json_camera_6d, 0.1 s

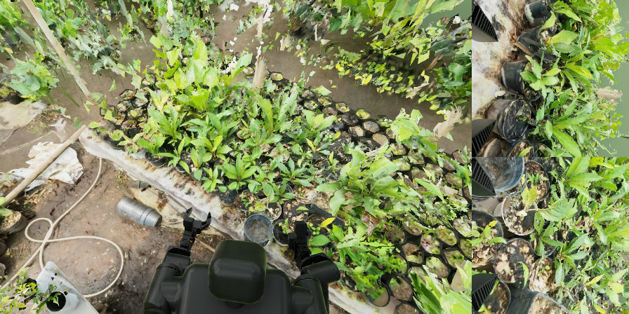R 263 330 1261, -4 -32 95, 100 -4 3, 94. L -188 286 1443, 24 -61 75, 97 20 -15, 94. Camera 1504, 1 -56 -83
{"right": {"position": [0.263, 0.330, 1.261], "rotation": [-0.031, -0.948, -0.316, 0.999, -0.042, 0.026], "gripper": 0.094}, "left": {"position": [-0.188, 0.286, 1.443], "rotation": [0.059, -0.762, -0.644, 0.968, 0.202, -0.149], "gripper": 0.094}}

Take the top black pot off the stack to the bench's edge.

{"right": {"position": [0.261, 0.333, 1.257], "rotation": [-0.050, -0.947, -0.317, 0.997, -0.068, 0.045], "gripper": 0.086}, "left": {"position": [-0.179, 0.284, 1.437], "rotation": [0.082, -0.773, -0.629, 0.960, 0.231, -0.159], "gripper": 0.094}}
